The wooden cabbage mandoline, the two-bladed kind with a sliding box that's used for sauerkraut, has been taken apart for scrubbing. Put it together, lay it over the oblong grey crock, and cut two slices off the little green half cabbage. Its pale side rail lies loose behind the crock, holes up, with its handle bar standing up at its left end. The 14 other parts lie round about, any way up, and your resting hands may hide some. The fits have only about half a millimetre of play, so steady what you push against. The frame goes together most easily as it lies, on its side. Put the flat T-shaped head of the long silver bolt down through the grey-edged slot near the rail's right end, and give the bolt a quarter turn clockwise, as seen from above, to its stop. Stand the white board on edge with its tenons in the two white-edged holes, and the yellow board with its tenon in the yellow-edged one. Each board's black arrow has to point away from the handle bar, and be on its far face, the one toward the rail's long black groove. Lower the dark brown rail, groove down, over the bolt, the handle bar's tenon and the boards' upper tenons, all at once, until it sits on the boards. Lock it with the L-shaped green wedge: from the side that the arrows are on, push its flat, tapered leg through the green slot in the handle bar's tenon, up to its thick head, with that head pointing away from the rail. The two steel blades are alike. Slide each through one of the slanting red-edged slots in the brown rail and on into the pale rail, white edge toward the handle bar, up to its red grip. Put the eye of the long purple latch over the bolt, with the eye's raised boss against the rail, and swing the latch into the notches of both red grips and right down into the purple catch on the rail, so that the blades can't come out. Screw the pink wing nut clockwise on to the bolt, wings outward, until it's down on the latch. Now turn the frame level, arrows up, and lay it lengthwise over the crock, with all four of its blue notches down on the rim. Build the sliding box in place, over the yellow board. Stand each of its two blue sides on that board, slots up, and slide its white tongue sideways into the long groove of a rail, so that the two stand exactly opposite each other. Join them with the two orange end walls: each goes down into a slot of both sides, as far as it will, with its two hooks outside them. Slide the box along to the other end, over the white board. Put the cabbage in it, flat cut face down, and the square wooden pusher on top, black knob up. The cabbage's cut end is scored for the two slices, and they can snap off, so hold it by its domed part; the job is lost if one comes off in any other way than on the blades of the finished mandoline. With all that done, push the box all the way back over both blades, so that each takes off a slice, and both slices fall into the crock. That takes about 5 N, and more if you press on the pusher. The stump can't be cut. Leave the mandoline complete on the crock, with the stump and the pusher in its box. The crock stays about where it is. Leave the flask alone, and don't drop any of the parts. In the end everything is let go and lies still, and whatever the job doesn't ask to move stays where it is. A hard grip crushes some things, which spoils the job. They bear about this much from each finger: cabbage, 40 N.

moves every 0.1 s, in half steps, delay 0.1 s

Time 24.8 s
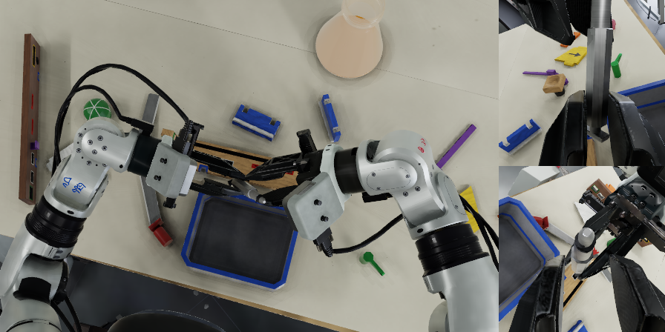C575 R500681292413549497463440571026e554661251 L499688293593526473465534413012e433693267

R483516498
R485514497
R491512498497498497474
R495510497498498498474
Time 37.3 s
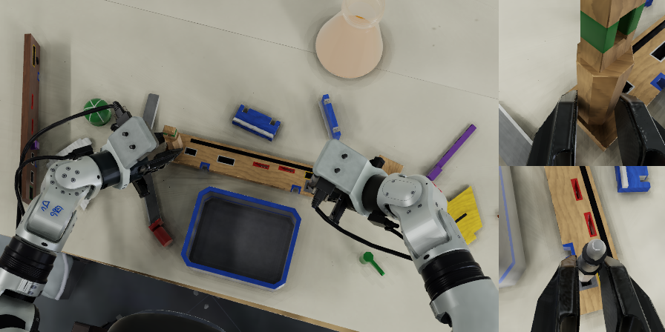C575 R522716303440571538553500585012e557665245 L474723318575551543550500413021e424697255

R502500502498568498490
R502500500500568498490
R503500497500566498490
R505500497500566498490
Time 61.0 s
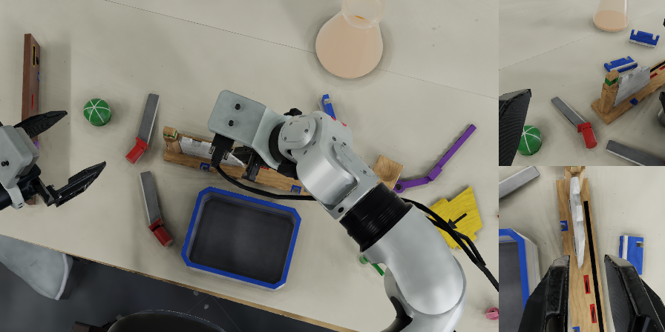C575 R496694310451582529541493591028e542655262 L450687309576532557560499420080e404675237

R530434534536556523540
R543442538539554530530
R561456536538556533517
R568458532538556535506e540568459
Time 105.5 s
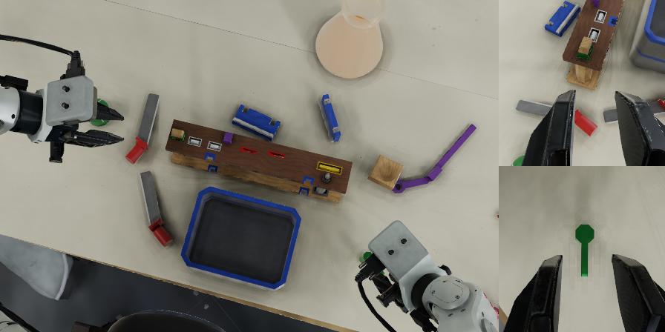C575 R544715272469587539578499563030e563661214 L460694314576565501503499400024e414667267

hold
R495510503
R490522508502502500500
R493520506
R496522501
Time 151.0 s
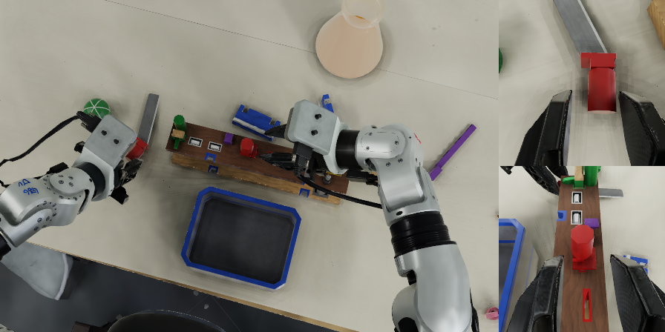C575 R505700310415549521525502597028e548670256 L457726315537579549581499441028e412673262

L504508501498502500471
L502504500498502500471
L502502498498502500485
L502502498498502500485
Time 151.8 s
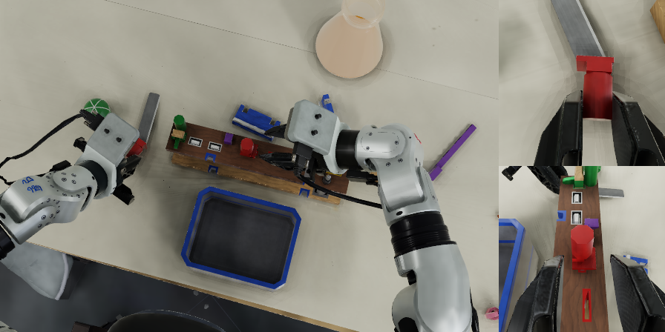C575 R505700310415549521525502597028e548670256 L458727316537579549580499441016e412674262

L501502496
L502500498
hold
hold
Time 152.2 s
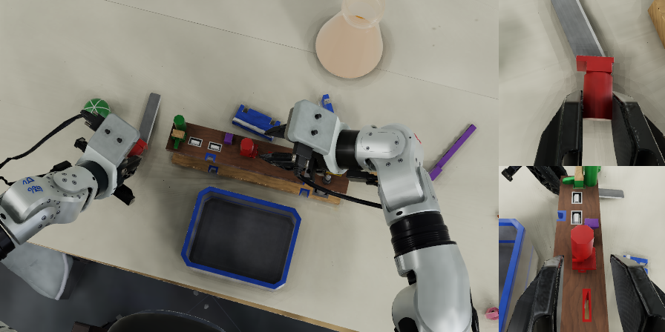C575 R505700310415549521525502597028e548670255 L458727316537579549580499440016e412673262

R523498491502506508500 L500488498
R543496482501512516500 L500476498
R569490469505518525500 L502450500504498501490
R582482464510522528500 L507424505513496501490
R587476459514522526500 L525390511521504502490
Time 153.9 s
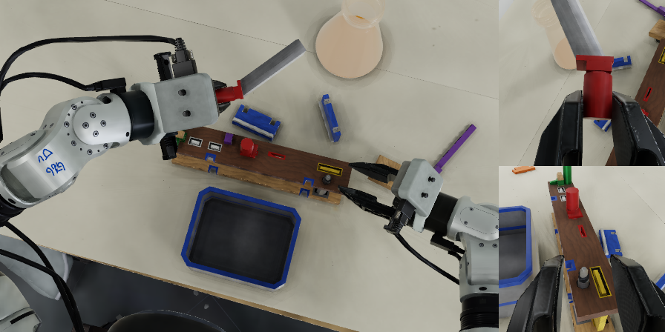C575 R530696299414526545546500589028e560672235 L496665314575557534514536408016e426654277

L558456465532566516490
L548468465533564519490
L541476464535564521490
L532488469538560525490
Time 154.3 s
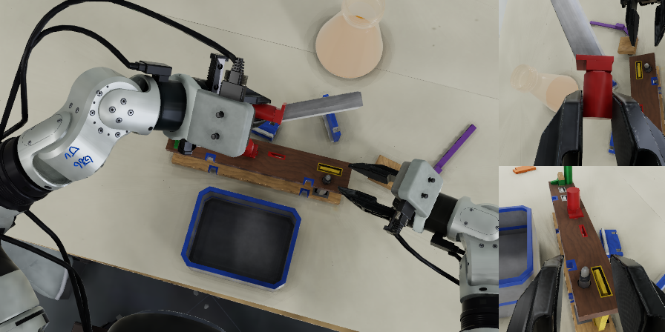C575 R530696298414526544546501589028e560672235 L506659307578561512473551418016e433649280

L525496472540558526490
L514504481543556530490
L507510486546554531490
L499516496548550533490
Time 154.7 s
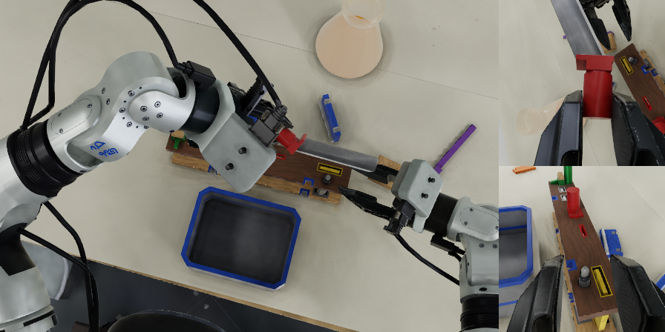C575 R530696298414526545546501589028e560672235 L510660301568573499438558448016e440647281

L494518501548548535490
L488520513553542536490
L484520522555538535490
L480522531557532537490
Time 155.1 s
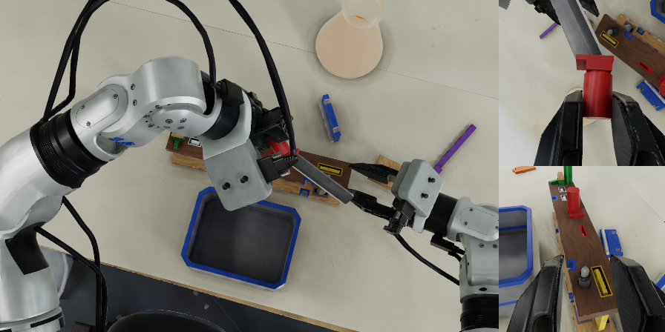C575 R530696298414526545546501589028e560672235 L508664301551586505415551486016e445645282

L481522535559530538490
L480522539563524537490
L480522541567518537490
L484530538569512534490
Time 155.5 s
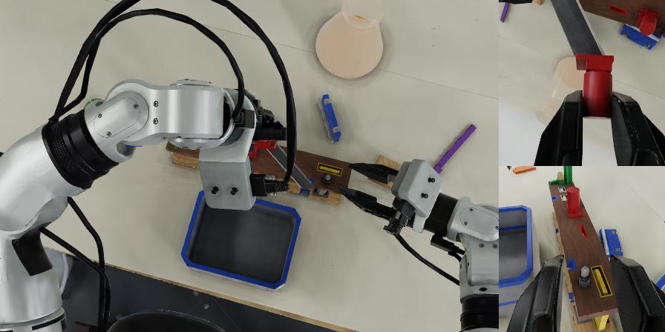C575 R530696298414526545546501589028e560672235 L504670308533590530406529515016e447644282

L485538536570508532490
L491544526560500522490
L495546515548498512490
L502530508531496503490
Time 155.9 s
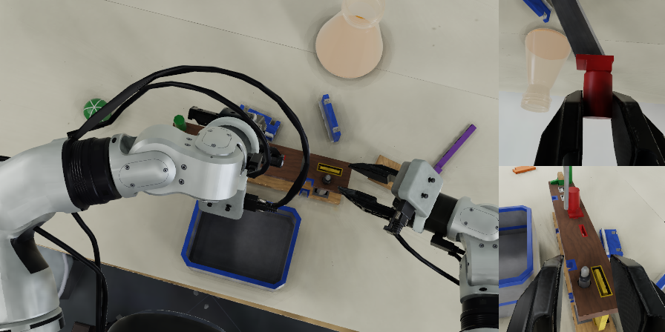C575 R530696298414526545546501589028e560672235 L501679312518578560404503526016e445646282

L503516505521496502490e502500502
L503502505512498499490e504492499
L505498503
L507492503
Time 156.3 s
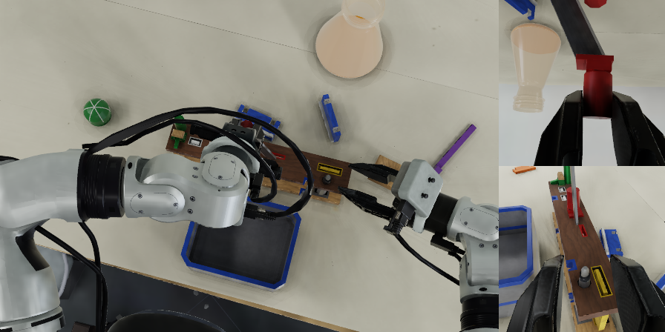C575 R530696298414526545546501589028e560672235 L500684312516572568403498525016e445647283

L505490505
L505490505
L505490505
L503494503
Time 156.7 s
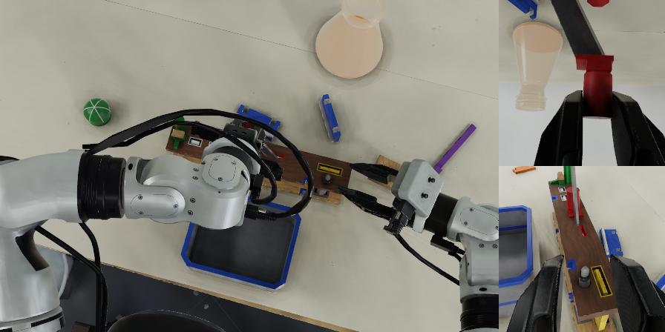C575 R530696298414526545546501589028e560672235 L500683313516571568403498525016e445647283

L502496502
hold
hold
L504502499
L506506501499502496490
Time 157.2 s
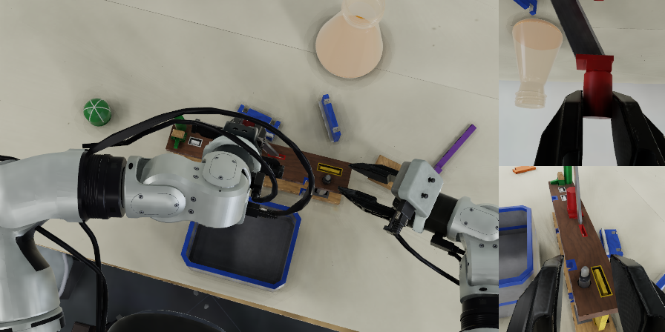C575 R530696298414526545546501589028e560672235 L501683313516571569403498525016e445647283

L507508503
L505510503
L500510502
L500510500
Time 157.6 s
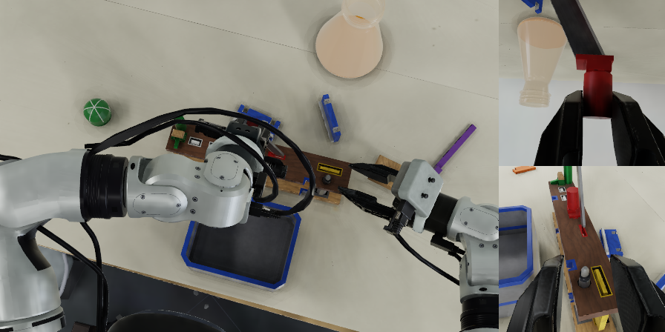C575 R530696298414526545546501589028e560672235 L502683313519570569403500526016e446648283

L500510500
L502510498
L500512498
L500512500
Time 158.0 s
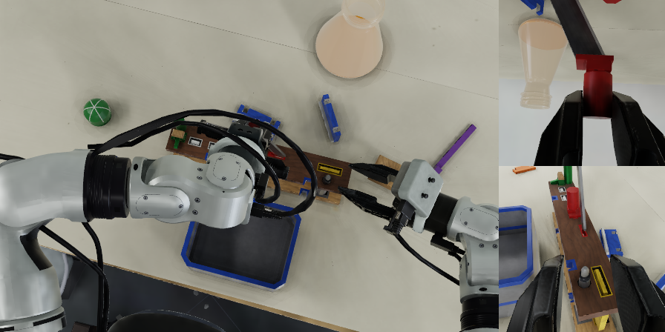C575 R530696298414526545546501589028e560672235 L503684313519570569403500526016e446648283

L500510500
L500508500
L498506502
L498506502
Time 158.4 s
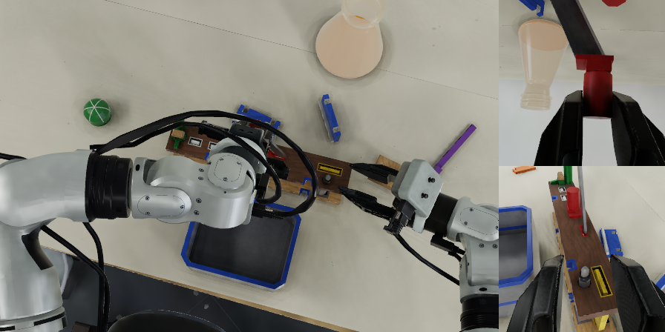C575 R530696298414526545546501589028e560672235 L503685313519570569403500526016e446648283

L498506500
L496508501
L496508501
L494508501
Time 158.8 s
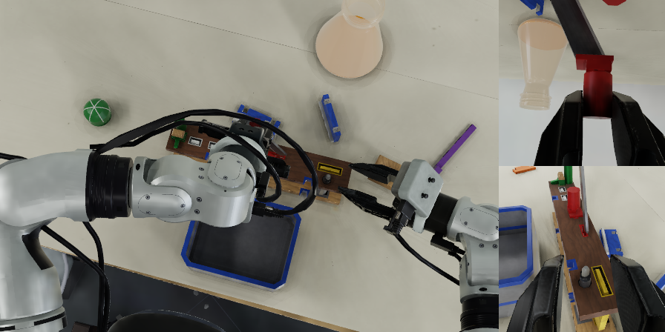C575 R530696298414526545546501589028e560672235 L503685314519570569403500526016e446649283

L492508500
L490508500
L488508501
L488508501
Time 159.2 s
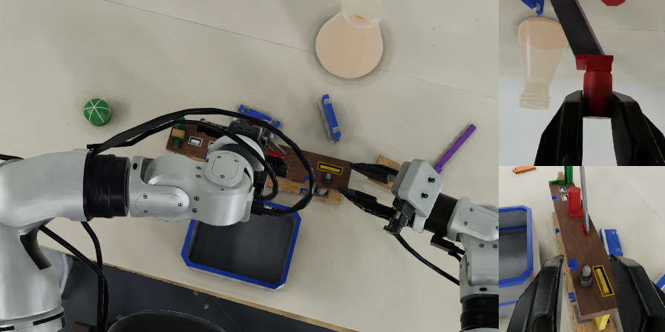C575 R530696298414526545546501589028e560672235 L503685314520570569403502526016e446649283

L490506500
L491506498
L493506497
L494506499
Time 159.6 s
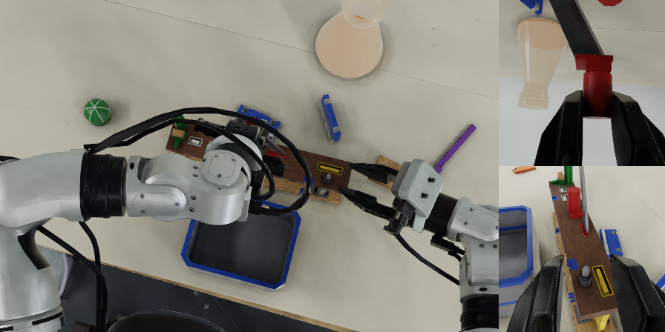C575 R530696298414526545546501589028e560672235 L502685314520570569403502526016e445649283

L492506500
L494506499
L496506499
L496506499
L496506499
L496504499
L496504501
L498504500
hold
L498504498
hold
L500500498
L500496500498500502490
L500494498
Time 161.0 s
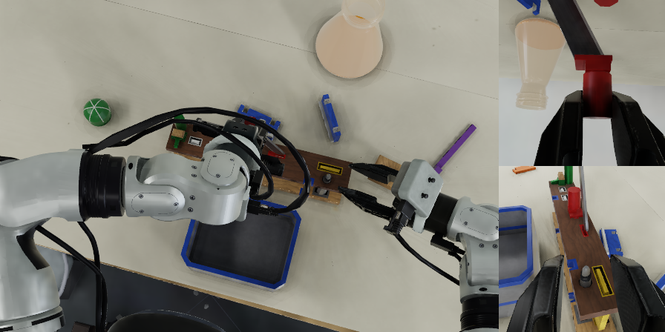C575 R530696298414526545546501589028e560672235 L501685314519570569403501526016e445649283

L501492496497502503490
L507486494
L509484492
L511484494
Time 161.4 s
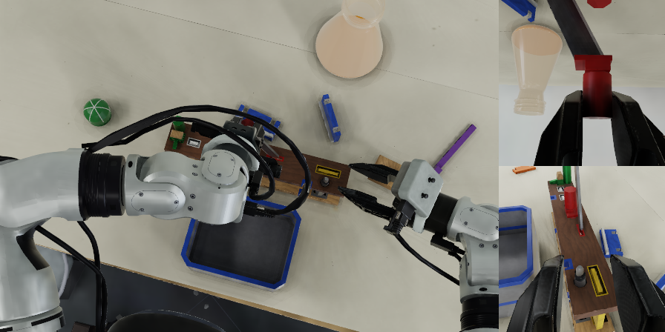C575 R530696298414526545546501589028e560672235 L500685314516572568403498526016e445648283

L511484496
L514484497501502494490
L514484497501502494490
L514484497503502493490
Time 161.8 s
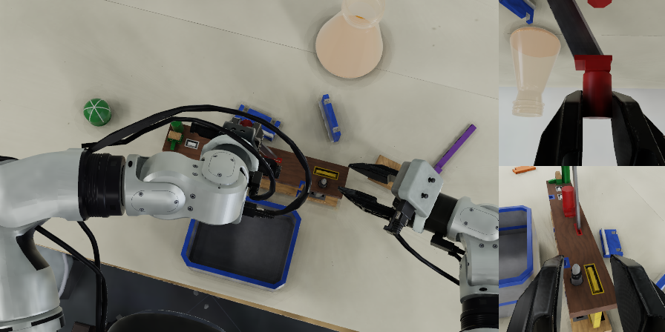C575 R530696298414526545546501589028e560672235 L500685313516572567403497525016e445648283

L514484497503502493490
L512486499503502493490
L512486499503502493490
L508490500
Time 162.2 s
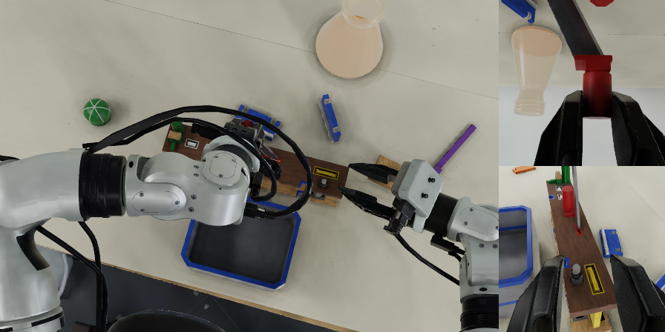C575 R530696298414526545546501589028e560672235 L500685313516572567403497526016e445648283

L504494501
L502496500
hold
hold
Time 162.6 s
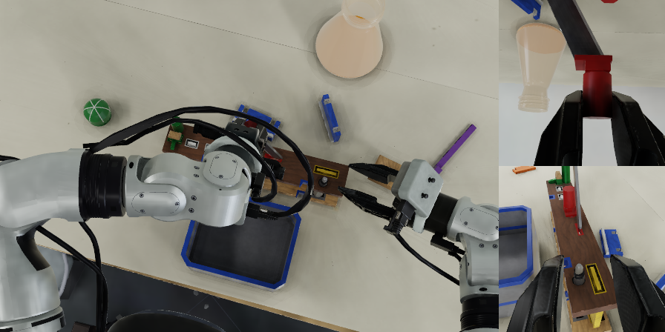C575 R530696298414526545546501589028e560672235 L501684313518572568404499526016e445648283

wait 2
L498502500
L496506501502502502490
L496508501
L498510500
L498512500
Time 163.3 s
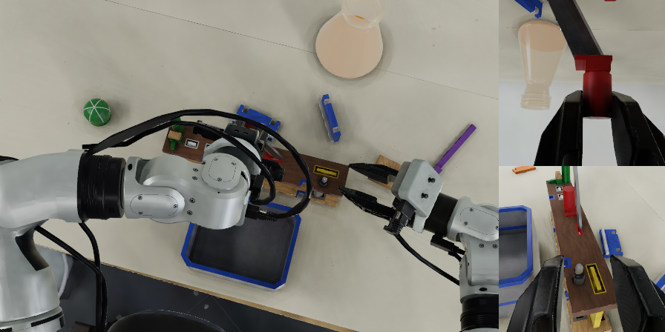C575 R530696298414526545546501589028e560672235 L501684313519571568404499528016e445648283

L498512500
L500512498
L502512498
L502512500
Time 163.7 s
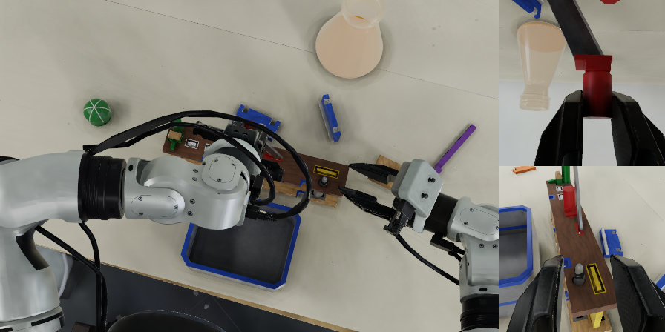C575 R530696298414526545546501589028e560672235 L501684313519570569404499527016e445648283

L502510500
L500510502
L501510504
L499508504
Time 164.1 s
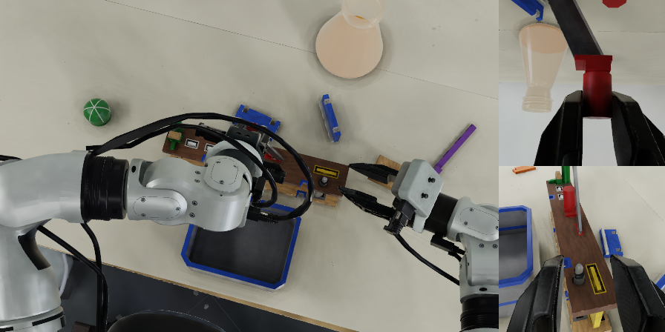C575 R530696298414526545546501589028e560672235 L502685312519570568404499528016e445648283

L497508503
L495508503
L493510504
L491508504
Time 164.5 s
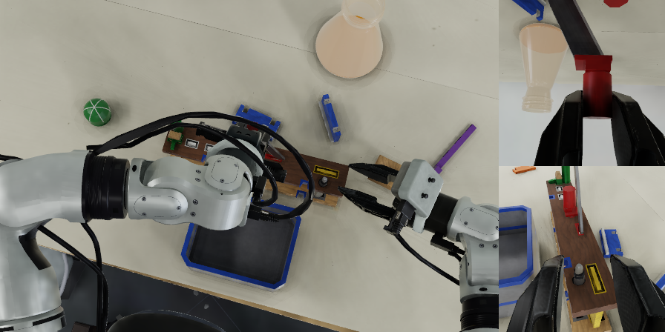C575 R530696298414526545546501589028e560672235 L502685313519570568404499528016e445648283

L491508504
L490508502
L490508502
L490508502
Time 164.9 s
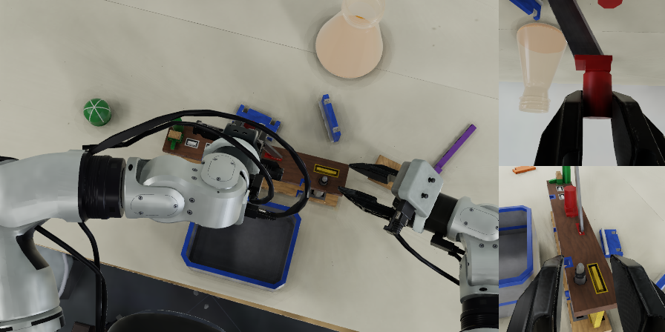C575 R530696298414526545546501589028e560672235 L501685313519570568404499527016e445649283

L494508501
L496508501
L496508501
L496508501
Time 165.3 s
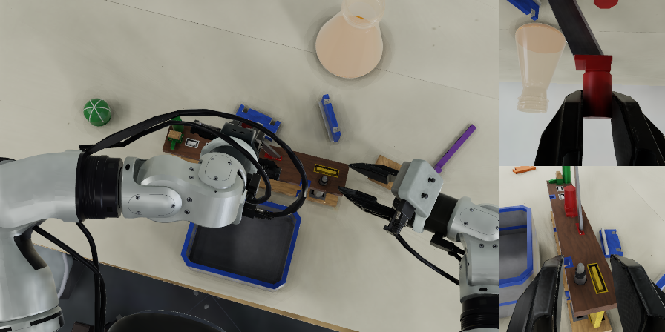C575 R530696298414526545546501589028e560672235 L500685313519570568404499527016e444649283

L498506500
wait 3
L500504500
L500504500498496500490
L500506500
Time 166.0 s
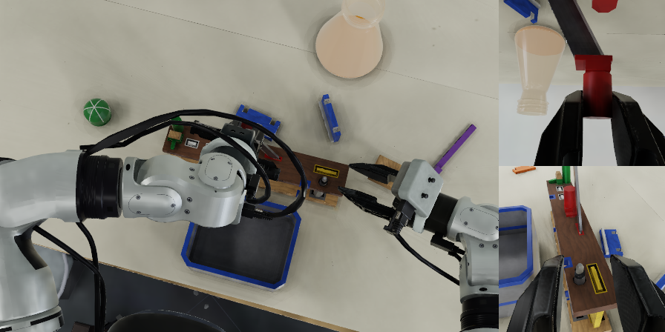C575 R530696298414526545546501589028e560672235 L500686313519571568404499528016e444649283

L500506500
L502506500
L502506500
L502506500
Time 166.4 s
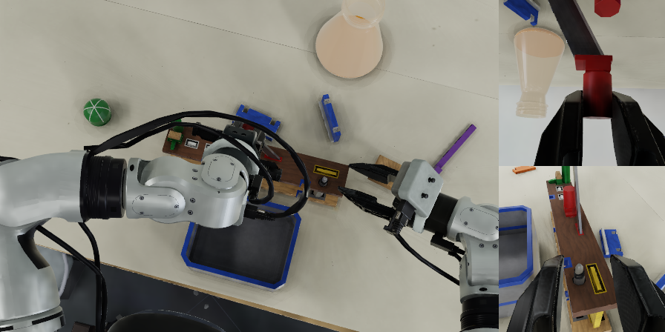C575 R530696298414526545546501589028e560672235 L501687313518571568404499527016e445649283

L504506499502504500490
L504506499
L502504500
hold
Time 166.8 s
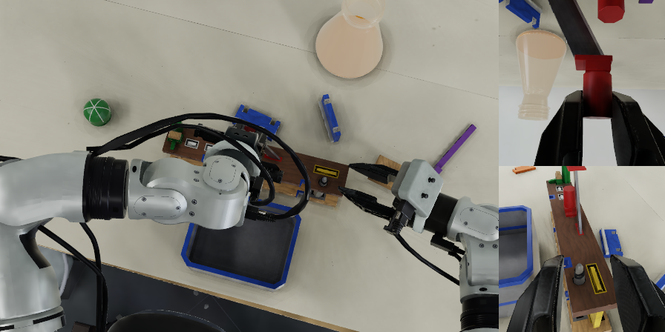C575 R530696298414526545546501589028e560672235 L501688313519571568404499528016e445650283

hold
hold
L506510499
L510522498500500498490
L512528497
